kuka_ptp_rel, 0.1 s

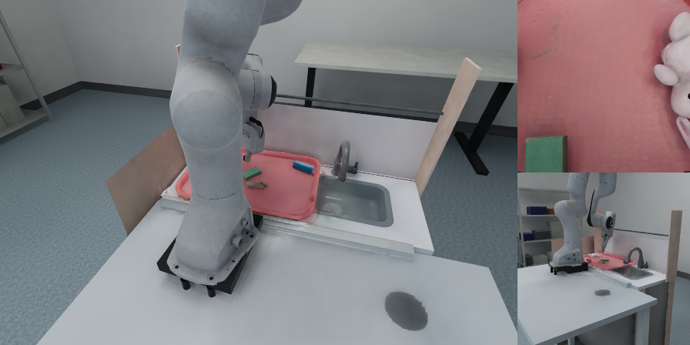R joints -62 18 58 -167 -40 160 -63, 268 63 74, -20 6 -98, 58 81 -7, 75. Camera -404 -233 541, 76 26 -60, 32 -95 0

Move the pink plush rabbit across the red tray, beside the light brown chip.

PTP_REL {A1 1.53, A2 0.00, A3 -0.40, A4 0.22, A5 -0.42, A6 0.52, A7 1.59}
GRIP(75.6)
